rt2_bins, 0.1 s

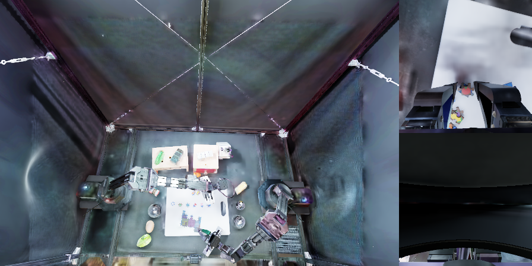R -188 -24 20, 53 78 -35, -83 56 -1, 0. L 13 -68 26, 3 -15 -99, -96 -27 1, 22. Camera -205 19 1252, 44 -2 -90, 2 -100 4

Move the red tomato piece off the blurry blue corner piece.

0 128 128 128 128 128 128 255 128 128 127 128 128 128 167
